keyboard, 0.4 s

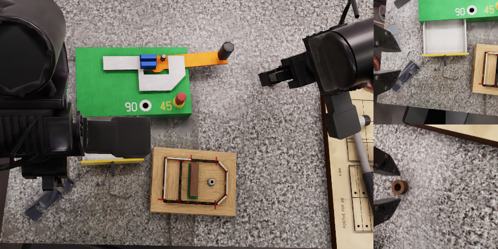R 330 839 318, -10 97 23, -93 0 -38, 38. L -72 739 113, 1 100 0, 4 0 -100, 30. Camera 866, 17 96 24, 98 -18 0

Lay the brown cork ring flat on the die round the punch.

R> f7 x26
